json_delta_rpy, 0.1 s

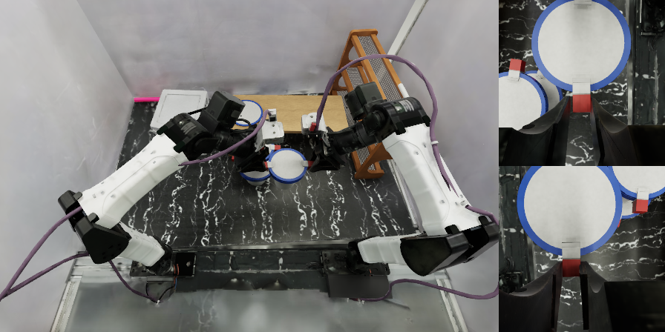R 209 -145 290, 2 73 -68, 100 -3 -1, 18. L 207 -16 294, 3 -79 -61, -100 -5 2, 18. Camera -122 11 846, 51 2 -86, 0 -100 -2

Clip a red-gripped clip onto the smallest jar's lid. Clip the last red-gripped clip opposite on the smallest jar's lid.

{"right": {"position": {"x": 9.2, "y": 5.3, "z": 6.5}, "rotation": {"roll": 0.1, "pitch": -0.2, "yaw": -0.3}, "grip": 0.00}, "left": {"position": {"x": 7.6, "y": 4.2, "z": 7.2}, "rotation": {"roll": -0.5, "pitch": -0.3, "yaw": -0.5}, "grip": 0.01}}
